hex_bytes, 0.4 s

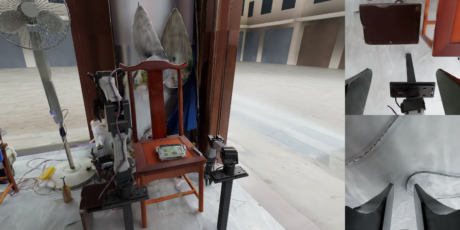R 299 1076 1285, -7 99 14, 97 3 26, 27. L -343 361 949, -13 89 44, 95 -1 30, 87. Camera 1094, 0 34 94, 100 0 0

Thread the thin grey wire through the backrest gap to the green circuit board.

7F580385E7FE807800AD5800800800800800800000
